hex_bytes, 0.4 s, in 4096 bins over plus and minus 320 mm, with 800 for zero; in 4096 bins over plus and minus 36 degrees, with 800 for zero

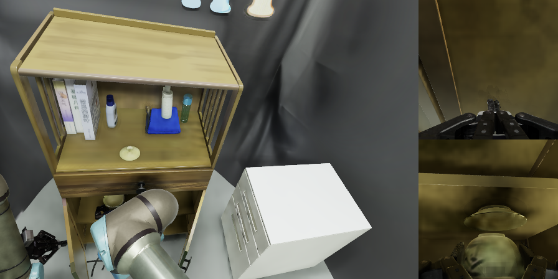R -233 1029 572, -23 47 86, -97 0 -25, 74. L -371 1034 373, 69 59 42, 53 -1 -85, 0. Camera 711, 14 68 72, 98 -20 0

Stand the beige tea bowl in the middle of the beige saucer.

8078168397D97D87D79E9800800800800800800FFE
